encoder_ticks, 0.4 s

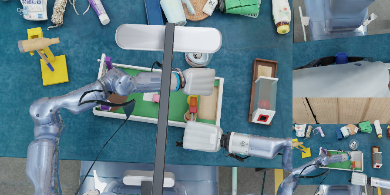R joints 51 -60 -13 -103 -126 63 -9, 212 -116 135, -16 21 -96, 8 98 20, 25, tips -6 97 114, -22 116 144, -25 79 89, -39 79 74, -58 82 68. L joints -68 -105 -60 -67 68 -24 87, 411 -131 131, 16 0 -99, -1 -100 -1, 20, tips 3 97 118, 24 115 143, 24 77 86, 39 75 74, 56 75 66. Camera 32 7 1244, 28 2 -96, 6 -100 0
2626,1360,1895,881,612,2762,1943,25,-6,97,114,-22,116,144,-25,79,89,-39,79,74,-58,82,68,1271,852,1369,1283,2820,1779,3040,20,3,97,118,24,115,143,24,77,86,39,75,74,56,75,66

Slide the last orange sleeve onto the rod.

2644,1357,1901,912,615,2771,1976,0,-6,96,115,-22,116,144,-25,79,89,-39,79,74,-58,82,68,1276,871,1395,1246,2836,1810,3002,0,3,97,118,24,114,143,24,77,86,39,75,74,56,75,66
